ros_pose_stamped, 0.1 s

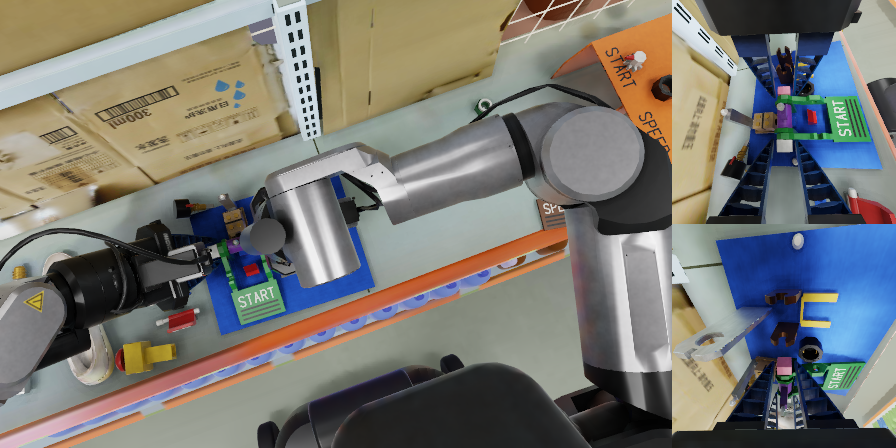R 366 68 47, 20 23 -95, -98 4 -20, 28. L 369 153 47, 13 -70 -70, -98 2 -21, 28. Camera 205 11 846, 18 -6 -98, -33 -94 0
right_pose: {position: {x: 0.3660, y: 0.0685, z: 0.0470}, orientation: {x: -0.693, y: 0.705, z: 0.010, w: 0.153}}
right_gripper: {position: 0.0284}
left_pose: {position: {x: 0.3692, y: 0.1529, z: 0.0467}, orientation: {x: 0.617, y: -0.687, z: 0.329, w: 0.199}}
left_gripper: {position: 0.0284}

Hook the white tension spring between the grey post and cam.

right_pose: {position: {x: 0.3640, y: 0.0665, z: 0.0550}, orientation: {x: -0.694, y: 0.704, z: 0.010, w: 0.153}}
right_gripper: {position: 0.0277}
left_pose: {position: {x: 0.3682, y: 0.1579, z: 0.0478}, orientation: {x: 0.619, y: -0.687, z: 0.326, w: 0.198}}
left_gripper: {position: 0.0275}
